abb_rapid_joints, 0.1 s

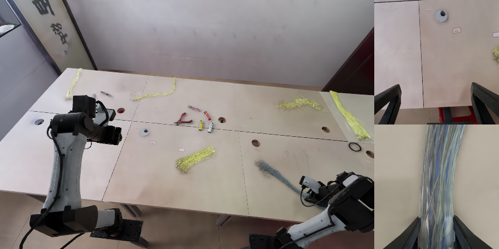R joints -50 110 66 -50 -12 -107, 229 -557 14, 12 18 -98, 84 -54 0, 36. L joints 13 78 98 -83 6 12, 281 386 309, 45 0 -89, -2 -100 0, 83. Camera -95 53 900, 63 3 -78, 9 -100 3
T_ROB_R: MoveAbsJ [-49.9,109.6,66.3,-50.3,-11.8,-107.5], vmax, fine, tool0;
T_ROB_R: g_MoveTo 35.9;
T_ROB_L: MoveAbsJ [12.6,78.2,97.8,-83.4,5.9,12.3], vmax, fine, tool0;
T_ROB_L: g_MoveTo 83.4;

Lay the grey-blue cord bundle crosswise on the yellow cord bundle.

T_ROB_R: MoveAbsJ [-50.9,107.6,72.8,-60.8,-15.2,-108.5], vmax, fine, tool0;
T_ROB_R: g_MoveTo 0.0;
T_ROB_L: g_MoveTo 83.8;
